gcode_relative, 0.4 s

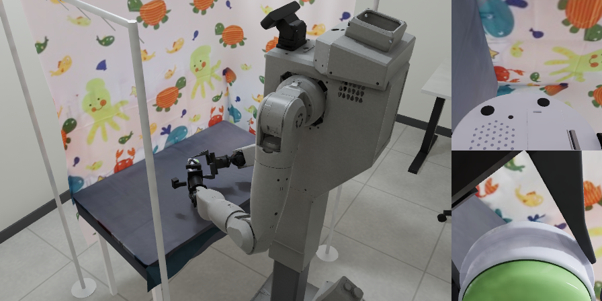R 536 -25 150, 56 83 3, 46 -34 82, 90. L 543 -6 148, 75 -66 -1, 0 0 100, 88. Base. Camera -481 1164 1309, 48 -67 -56, -81 -58 0

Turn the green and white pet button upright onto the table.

T1 G91 G1 X1.9 Y0.1 Z-2.5 A0.1 B0.1 C0.1 S90.0
T2 G91 G1 X-0.2 Y-0.7 Z-0.4 A0.1 B-0.1 C0.0 S77.1
